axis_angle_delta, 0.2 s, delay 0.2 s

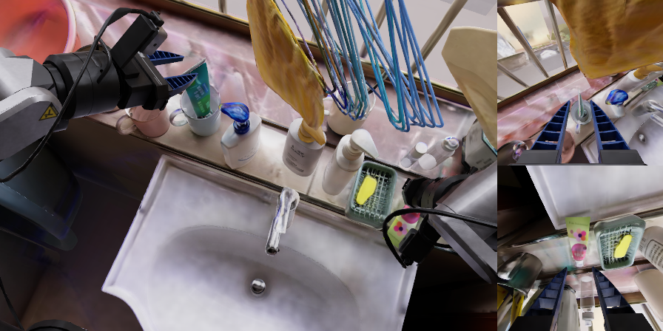R 481 -198 76, 27 -4 -96, 18 98 1, 48. L 485 293 235, 71 -41 -57, -50 -86 -1, 39. Camera 165 34 859, 31 13 -94, 39 -92 0

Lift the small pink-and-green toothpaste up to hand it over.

right position: 0.0 0.0 0.0; gripper: 4.8
left position: -1.6 -0.7 1.6; rotation: -0.89 0.40 0.22 4.5; gripper: 4.0
